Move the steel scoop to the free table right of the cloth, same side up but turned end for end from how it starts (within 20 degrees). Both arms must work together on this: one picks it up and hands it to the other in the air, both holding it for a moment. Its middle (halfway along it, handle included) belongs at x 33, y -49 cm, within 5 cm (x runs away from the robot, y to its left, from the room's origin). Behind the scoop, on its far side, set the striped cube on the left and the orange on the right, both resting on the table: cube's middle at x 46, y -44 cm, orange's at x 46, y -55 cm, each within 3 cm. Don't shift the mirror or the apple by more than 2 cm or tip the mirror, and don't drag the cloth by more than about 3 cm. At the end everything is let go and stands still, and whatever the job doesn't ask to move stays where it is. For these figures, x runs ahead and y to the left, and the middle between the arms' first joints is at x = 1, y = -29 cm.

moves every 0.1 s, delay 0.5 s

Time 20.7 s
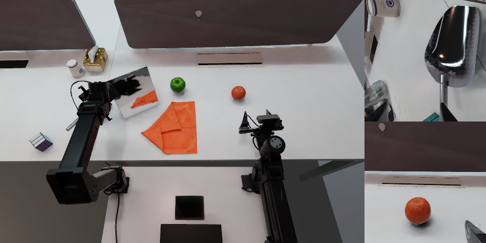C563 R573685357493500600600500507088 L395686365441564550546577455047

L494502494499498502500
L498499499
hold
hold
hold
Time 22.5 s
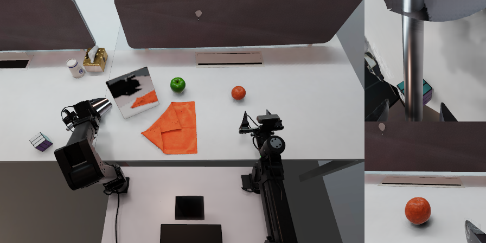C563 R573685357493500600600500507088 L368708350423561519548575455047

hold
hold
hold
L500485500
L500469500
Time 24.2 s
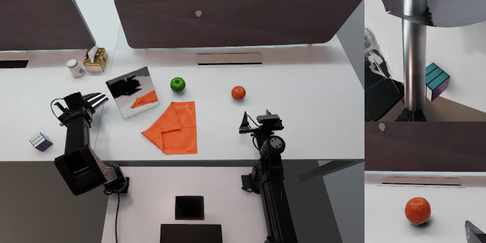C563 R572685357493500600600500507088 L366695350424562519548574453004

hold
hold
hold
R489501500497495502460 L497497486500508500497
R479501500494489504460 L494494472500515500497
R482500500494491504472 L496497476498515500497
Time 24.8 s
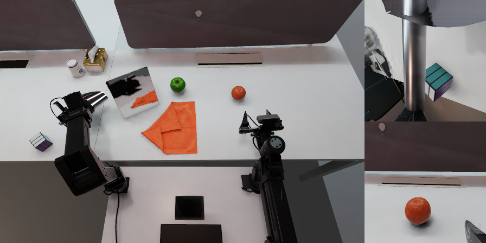C563 R572685357493500600600500507088 L366694351423561520548575455004

R479500500493489505491 L502500481497519499497
R474501500492487505500 L506500478498523498497
R469501500491484506500 L515499479498525499497
R469500500490484506500 L525502486497527498497
R471499500491485505500 L537506497497527497497
R472499500492486505500 L544507503498525497497
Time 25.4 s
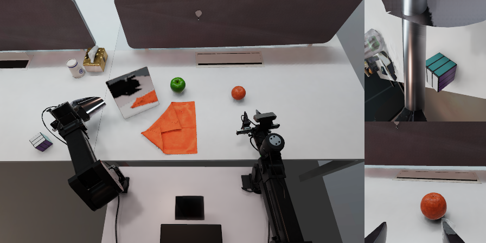C563 R566686357482506598598504518048 L364691341425560529542577451004

R480499500494490504500 L537509506499520496497
R482496500495491503500 L536510508499517496497
R482496500495491503500 L539509511499516497497
R479497499495489503500 L544509512498517496497
R486497499497493502500 L529509507498511496497
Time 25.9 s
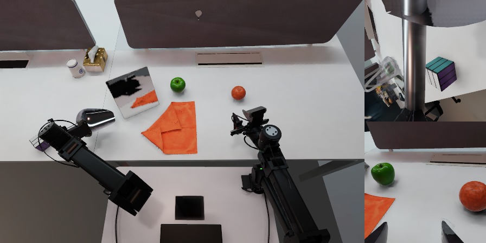C563 R553688357459520589591516538047 L372688333438559551523577440004

R487496500497493502500 L528510506498509496497
R484497501496492503500 L533509509498510497497
R480497500494490503500 L541509512499513496497
R485496499497493502500 L527510507498508496497
R486496499496493502500 L526509507498508496497
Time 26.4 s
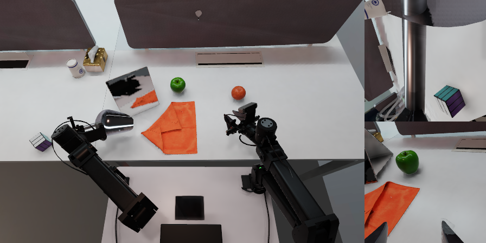C563 R544688356445527579583524550047 L388688337452559565507577436004

R483498500495491502500 L532508509498510497497
R480498500494489502500 L540509511498514497497
R486498499496493502500 L525508506498508498497
R486497499496493502500 L524508506498508498497
R483498499494491502500 L531508508498511499497
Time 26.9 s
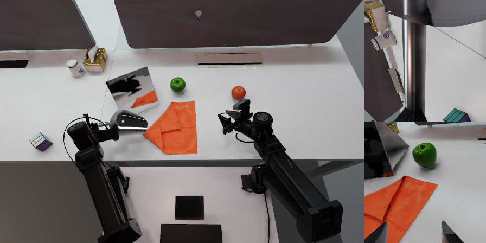C563 R537688356435532569576530557047 L401689342463559572498577436004

R479498499493489502500 L539508511498514498497
R486498498496492501500 L524505507499508498497
R486499498495492501500 L523504507499508499497
R482500498493491501500 L531504509499512499497
R480499498493489501500 L537505510499515499497
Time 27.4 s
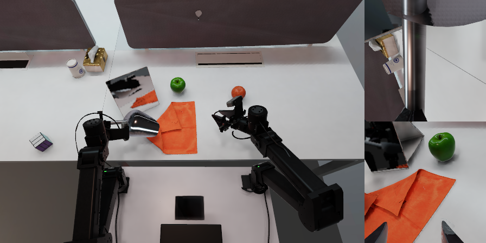C563 R530689356427536558568537563047 L415690346477560577488576437004

R479499497493488501500 L537504510500516499497
R478499497492487501500 L538503510500516499497
R480500497493489501500 L535504508499515499497
R479500496493488500500 L537504507499517499497
R477500496492487500500 L540502508500519499497
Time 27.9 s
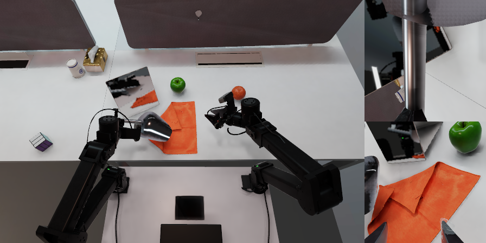C563 R522689356419540543558545568047 L429692351492561579476576439004

R482499496493489500500 L534500506500517499497
R481499496492488500500 L535500505500518499497
R477499496491486500500 L539501505500520499497
R482500496493489500500 L533501503500517499497
R483500494493489500500 L531500503500517499497
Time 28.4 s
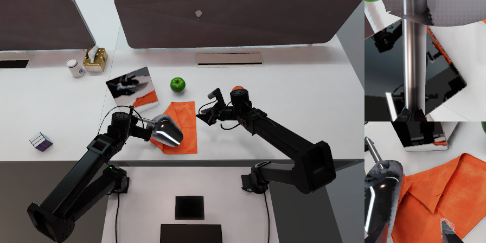C563 R512689356413544523546554571047 L445693355510562578464575445004

R482499495493489499500 L530500503500517499497
R483499496493489499500 L531501501500517499497
R490499495495493500500 L522500499500512499497
R492499495495494501500 L518500499500511499497
R491498496495494501500 L518501499499511499497
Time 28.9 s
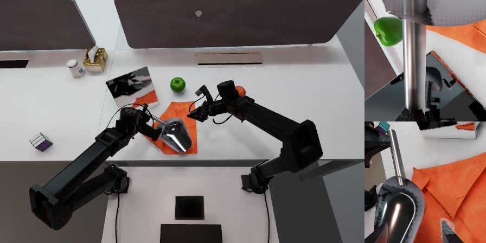C563 R501690355412547501534562571047 L460694359529561573451575456004

R491498496496494500500 L518502498499511499497
R493497495496494500500 L516501497499509499497
R494497496496495501500 L514501497499509499497
R494498496496495501500 L514501497499509499497
R494498495497495500500 L514501497499509499497
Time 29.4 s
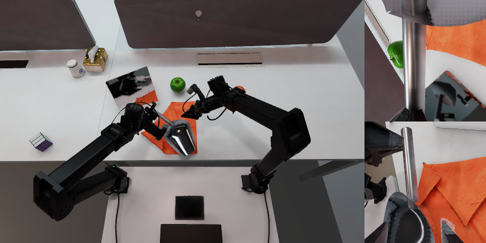C563 R496690355413548488528567569047 L467694361540561569446576464004

R494497495497495501500 L513501497499508499497
R496497496497496501500 L511501496499507499497
R499497496498498501500 L508502496499505499497
R500497496 L506502496499504499497
R500497496 L506502496499504499497
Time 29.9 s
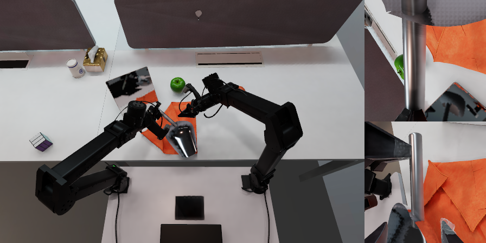C563 R492691355415549481525569568047 L472694361546561565443576469004

R500497497 L505502496498504499497
R500497497 L505503495498504499497
R500497497 L504502496499503500497
R500498498 L502502498
L501502498
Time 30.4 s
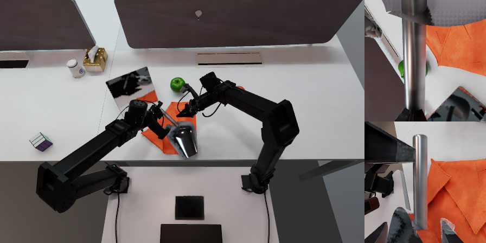C563 R491691355416549478523570567047 L474694362548560564442576471004

hold
hold
hold
hold
hold
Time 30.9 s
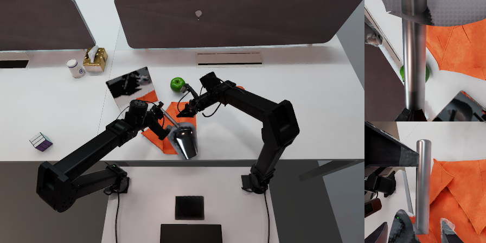C563 R491690354415548477522571567047 L475694361550561562442576472004

R490507499
R482513499
R480514501
R484514503
R486511502
R488511502
R490509502
R492508503
R493508503
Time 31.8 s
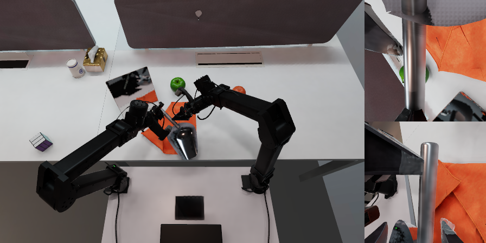C563 R485693352415547474520572567047 L475694360550561561442576472004

R493509503
R493508503
R494507503
R496506503501502499460
R499505504501502499460
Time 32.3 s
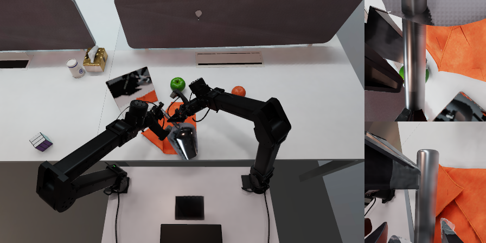C563 R480696351415547475520572567047 L475694360550561561442576472004

R500505504500502499468
R499502502500500500488
R497499500 L499501502
R497499500 L499501502
R498499499
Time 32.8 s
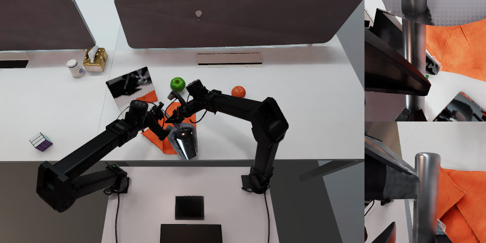C563 R478697351415547476521572567023 L475694360550561561442576472004

R498498499
R498498499
R498498499
R499498499
R499498499
